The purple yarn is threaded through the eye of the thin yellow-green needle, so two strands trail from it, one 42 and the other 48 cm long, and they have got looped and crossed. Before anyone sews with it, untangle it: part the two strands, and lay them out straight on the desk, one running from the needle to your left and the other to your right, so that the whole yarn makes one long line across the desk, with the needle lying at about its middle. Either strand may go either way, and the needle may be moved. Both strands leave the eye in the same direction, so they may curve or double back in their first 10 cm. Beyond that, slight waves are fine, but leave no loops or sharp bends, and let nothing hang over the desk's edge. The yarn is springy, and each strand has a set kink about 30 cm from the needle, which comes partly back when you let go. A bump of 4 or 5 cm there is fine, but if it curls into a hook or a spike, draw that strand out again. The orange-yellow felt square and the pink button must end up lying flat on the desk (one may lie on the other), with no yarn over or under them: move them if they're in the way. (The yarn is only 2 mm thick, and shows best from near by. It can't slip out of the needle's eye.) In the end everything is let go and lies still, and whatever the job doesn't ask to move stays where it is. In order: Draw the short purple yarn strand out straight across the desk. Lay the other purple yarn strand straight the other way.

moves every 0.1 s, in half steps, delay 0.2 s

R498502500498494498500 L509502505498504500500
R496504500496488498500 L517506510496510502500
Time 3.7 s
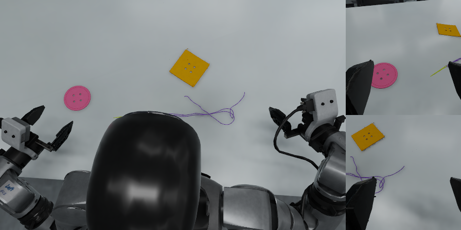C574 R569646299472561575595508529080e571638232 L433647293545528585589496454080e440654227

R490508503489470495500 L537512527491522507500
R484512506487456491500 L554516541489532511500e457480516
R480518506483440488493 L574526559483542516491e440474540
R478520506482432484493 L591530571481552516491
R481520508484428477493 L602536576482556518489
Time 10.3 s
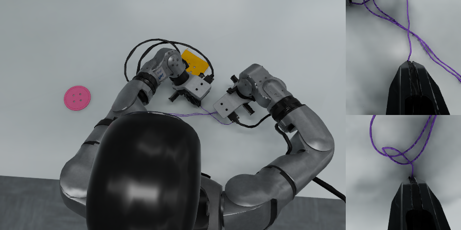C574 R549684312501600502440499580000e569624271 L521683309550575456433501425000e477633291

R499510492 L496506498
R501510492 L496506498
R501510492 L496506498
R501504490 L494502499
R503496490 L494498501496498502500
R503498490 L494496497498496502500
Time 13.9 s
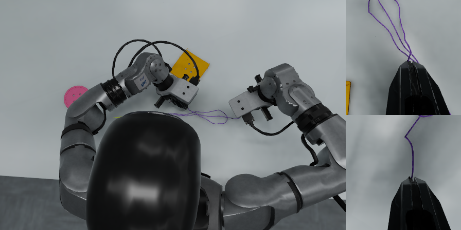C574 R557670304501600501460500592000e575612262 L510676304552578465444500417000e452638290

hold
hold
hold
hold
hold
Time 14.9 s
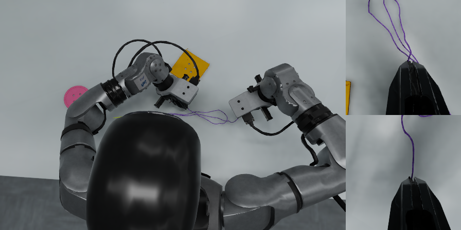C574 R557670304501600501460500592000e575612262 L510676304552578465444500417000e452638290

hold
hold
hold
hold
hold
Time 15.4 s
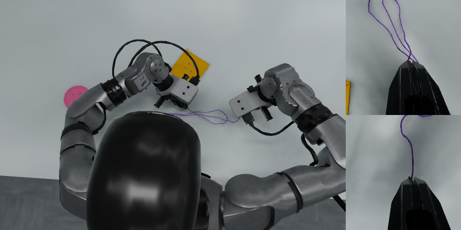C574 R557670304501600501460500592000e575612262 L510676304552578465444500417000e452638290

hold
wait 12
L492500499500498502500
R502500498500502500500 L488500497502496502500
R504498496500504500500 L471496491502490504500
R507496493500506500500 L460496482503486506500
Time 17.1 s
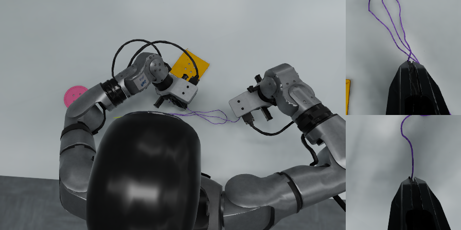C574 R558670304501600501460500592000e575612262 L510676305551579466445500417000e450638290

R509496491500508502500 L439492476505478508500
R511496489500510502500 L433488468507474509500
R515492486498512502500 L420486466507470511500e419478458
R515490484500514500500 L420482464507470513500e425472453
R518490482500516500500 L416486466505472514500
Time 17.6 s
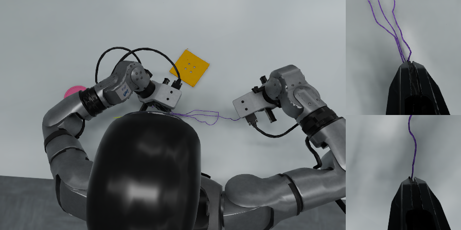C574 R560668303502600501465500594000e576610260 L497675301550583477458499409000e438636285

R518490480500518502500 L418486468505474514500
R524488480498520502500 L411488479506476516500
R526488477498522502500 L410488485506480518500
R530492475500522502500 L409492493506484522500
R531494473500524500500 L409492497506486523500
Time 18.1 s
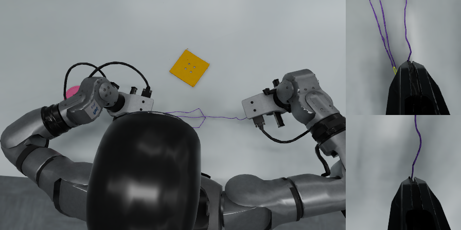C574 R565665299502600500478500597000e577607255 L477672295542590490479499402000e423628273

R531494473500524500500 L407494499505488526500
R531494473500524502500 L403496499505488528500
R531496473500524502500 L404496501505490530500
R529498473498522502500 L402498504505490530500
R529502473498522502500 L402498504503490530500
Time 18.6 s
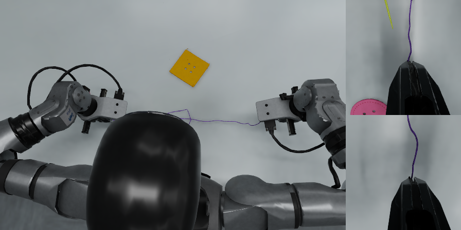C574 R573663293502600501495500600000e577602249 L456670294524597497488500401000e417615263

R531502473498520500500 L400500502501490528500
R528504475498518500500 L412502501500492524500
R524504480498516500500 L419504496498492520500
R524504480498514500500 L431506493498492518500
R524504480498512500500 L433504491498492516500
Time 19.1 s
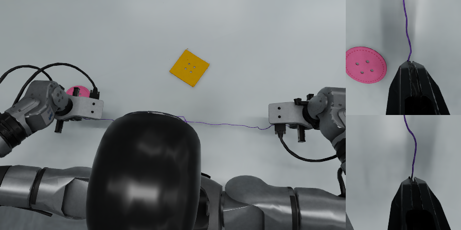C574 R578662289502600501508499600000e576598245 L437669295505600501494501400000e418602258

R522504480496512500500 L437506490497492514500
R520504480496510500500 L435504488497492514500
R520504482498510500500 L437506488497492514500
R518504482498508500500 L434504486497494514500
R515506486498506500500 L446504487497494512500
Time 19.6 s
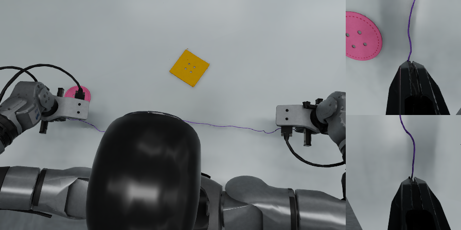C574 R582662286501600501515499599000e576596243 L426669295496600502498501400000e420598256

R511506489498506498500 L453502489497496512500
R509506491496506498500 L467504489497496510500
R509506489496504498500 L471502491497498508500
R507506491 L477502492497498508500
R505506491 L477502492497498508500
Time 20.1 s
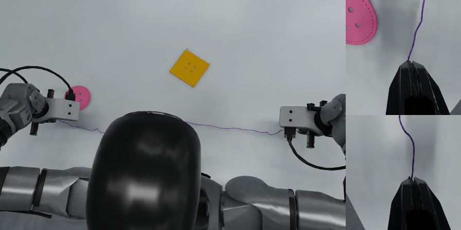C574 R583662285501600501517499598000e575595242 L421669294493600502500502400000e421596256

R505504493 L479502492497498508500
R504502496 L481502492497498506500
R502502498 L485500495498498504500
L489500495
L494500497
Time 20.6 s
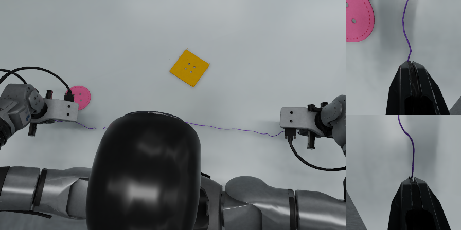C574 R584662285502600500518500598000e576596242 L419669293491600501500501400000e421596256

hold
hold
hold
hold
hold
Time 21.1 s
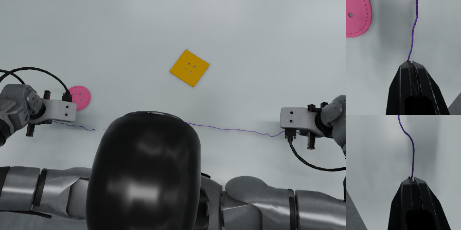C574 R584662284502600500519500598000e576596243 L418669293490599500501500400000e421596256

hold
hold
hold
hold
hold
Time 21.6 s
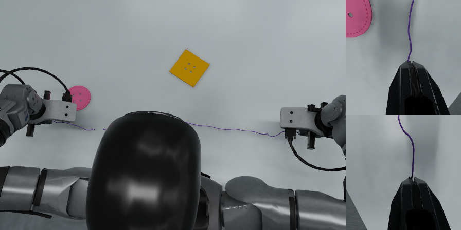C574 R584662284501600500519500598000e576596243 L418669293490599500501500400000e421596256

hold
hold
hold
hold
hold
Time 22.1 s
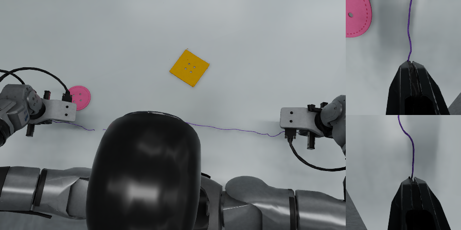C574 R584662284501600500518500598000e576596243 L418669293490599500501500400000e421596256

hold
hold
hold
hold
hold
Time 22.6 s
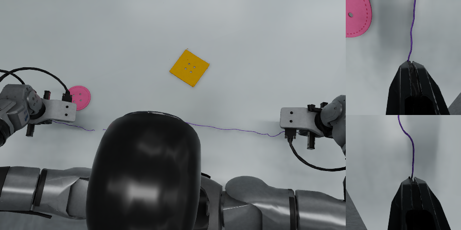C574 R584662284501600500518500598000e576596243 L418669293490599500501500400000e421596256

hold
hold
hold
hold
hold
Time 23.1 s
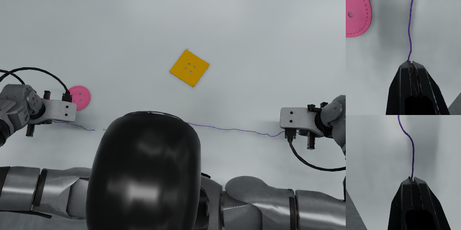C574 R584662284501600500518500598000e576596243 L418669293490599500501500400000e421596256

hold
hold
hold
hold
hold
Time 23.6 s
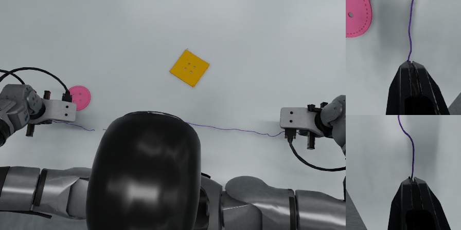C574 R584662284501600500519500598000e576596243 L418669293490599500501500400000e421596256

hold
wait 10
R508510499 L492506497
R516518498 L481510494
R530530497 L469516491
R538534498 L459518488
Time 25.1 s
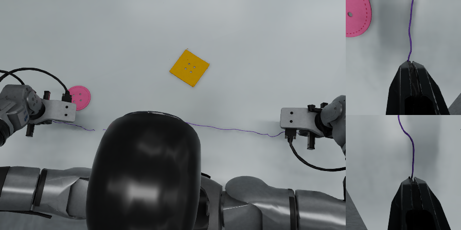C574 R584663284501600499519500598000e576596243 L418669293490599500501500400000e421596256

R542538498 L454520486
R544538498 L456524484
R538542498 L467532487
R536546498 L473538491
R524546498 L485540495
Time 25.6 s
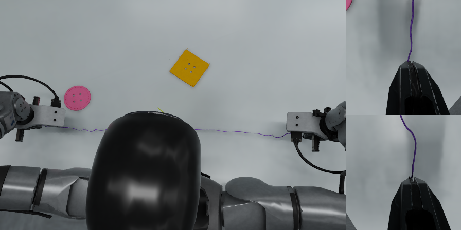C574 R591671284501600499519501598000e577601246 L410673291490599501501501400000e420596256

R516542496 L492536497
R504532498 L500526498
R500524498 L502516498
R498514498 L506510497
R494510497 L512508497
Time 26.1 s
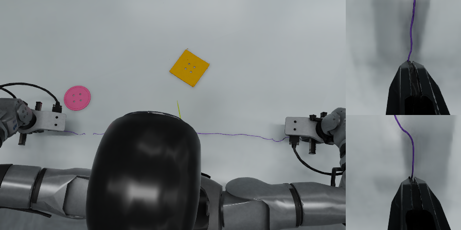C574 R594681284500600500518500598000e578608249 L407681290491600501501501400000e418602257

R490506497 L514508499
R488504497 L514508499
R494502497 L510506501
L508502501
R504498498 L506502501
